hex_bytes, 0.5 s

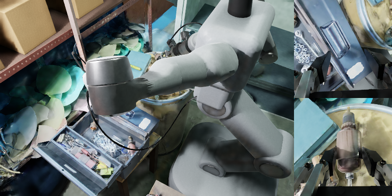R 85 882 1082, -54 73 41, 81 33 48, 44. L -118 817 700, 18 92 36, 83 -33 44, 57. Camera 1109, 0 75 66, 100 0 0

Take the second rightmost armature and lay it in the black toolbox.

8175BA719944800859FFFA479A680B7978246B76DC
